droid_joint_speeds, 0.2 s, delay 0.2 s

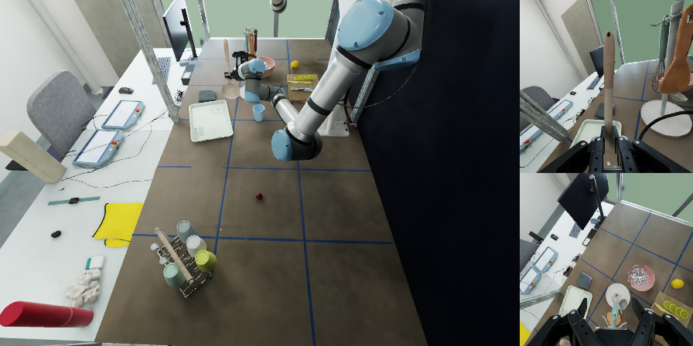R joints 82 -45 124 -144 124 83, 551 -424 548, 26 -9 -96, -85 -50 -18, 88. L joints -37 -135 -87 -144 -92 -7, 592 -43 289, 54 -65 -54, -84 -45 -30, 17. Camera 388 1139 999, 2 -58 -81, -100 -2 -1

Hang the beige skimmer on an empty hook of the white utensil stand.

[0.00, 0.06, 0.02, -0.06, -0.01, 0.12, 0.00, 0.02, 0.00, -0.03, -0.02, 0.02, 0.00, 1.00]
